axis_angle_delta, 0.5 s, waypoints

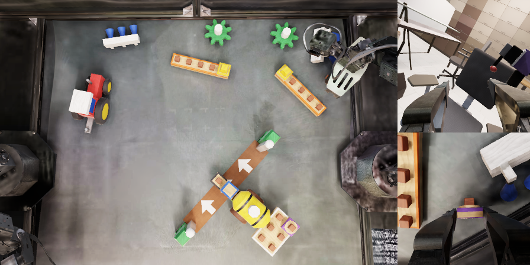R 240 -362 22, 0 0 -100, 81 -59 0, 31. L -335 263 205, -85 -51 15, -37 77 51, 53. Camera -6 -8 861, 12 1 -99, 0 -100 -1

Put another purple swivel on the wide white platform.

right position: -4.2 15.0 7.5; rotation: -0.09 -0.52 0.85 14.5; gripper: 0.0
left position: 9.3 -14.3 -0.4; rotation: 0.48 0.63 0.61 26.1; gripper: 3.4
